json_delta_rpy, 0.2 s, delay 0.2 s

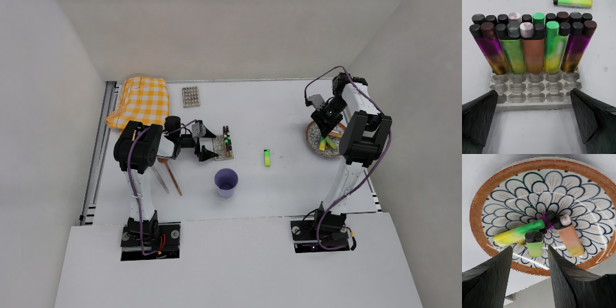R 386 -393 72, 2 14 -99, 68 -73 -9, 40. L 361 74 27, 10 -98 -17, -99 -10 0, 90. Camera -153 38 917, 47 -3 -88, -4 -100 2

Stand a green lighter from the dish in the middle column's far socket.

{"right": {"position": {"x": 0.5, "y": -0.1, "z": -5.0}, "rotation": {"roll": 0.0, "pitch": -0.4, "yaw": 0.0}, "grip": 0.45}, "left": {"grip": 0.93}}
